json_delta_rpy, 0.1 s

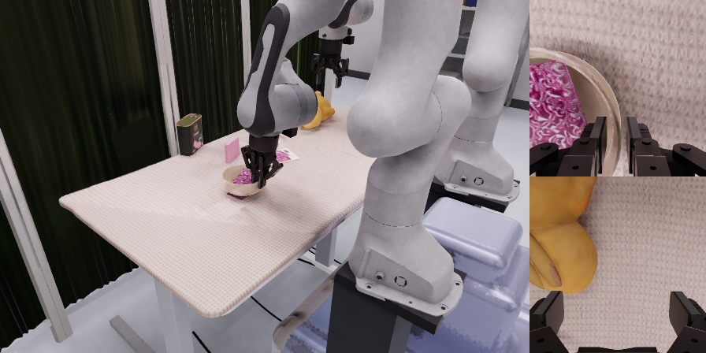R 514 -319 191, 0 0 -100, -100 -1 0, 72. L 389 199 57, 14 1 -99, -99 0 -14, 15. Camera -223 884 572, 57 -66 -48, -76 -65 0

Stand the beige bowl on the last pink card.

{"left": {"position": {"x": 0.3, "y": 0.2, "z": 0.1}, "grip": 0.36}}
